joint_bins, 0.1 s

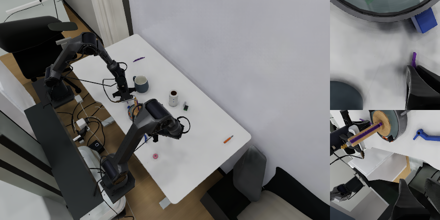R joints -3 129 -53 58 64 -40, 241 -140 140, -30 77 -57, -31 -64 -70, 32. L joints -24 137 -60 3 17 79, 298 157 12, 0 0 -100, -95 31 0, 7. Camera -2 -611 1095, 34 43 -84, 78 -62 0

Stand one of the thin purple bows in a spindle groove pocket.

143 117 120 117 116 149 70 130 121 129 120 135 124 0
